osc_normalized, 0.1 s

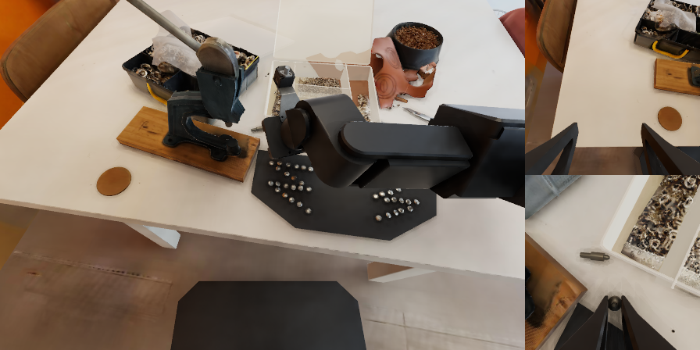R 506 -9 15, 46 28 -84, 34 -93 -12, 13. L 410 450 179, 73 -13 -67, -17 -99 1, 64. Base. Camera 218 23 383, 50 0 -87, 0 -100 0

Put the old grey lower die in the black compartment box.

[-0.016, -0.012, 0.073, 0.000, 0.007, -0.007, 0.90, 0.000, 0.000, 0.000, 0.000, 0.000, 0.000, -0.28, 0.000, 0.000, 0.000]
